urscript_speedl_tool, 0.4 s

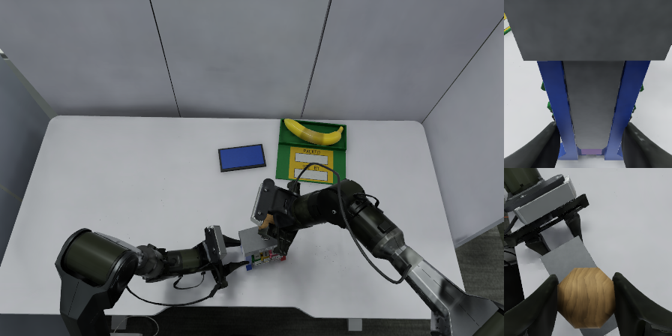R 45 718 244, -49 86 12, 23 -1 97, 38. L -9 893 223, 84 49 24, 27 0 -96, 46. Camera 952, 2 89 46, 100 -2 0

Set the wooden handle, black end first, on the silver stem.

speedl(in_tool([-0.005, 0.000, 0.010, 0.00, 0.00, 0.00]), a=5) # right
rq_move(255) # right
speedl(in_tool([0.000, 0.000, 0.000, 0.00, 0.00, 0.00]), a=5) # left
rq_move(255) # left
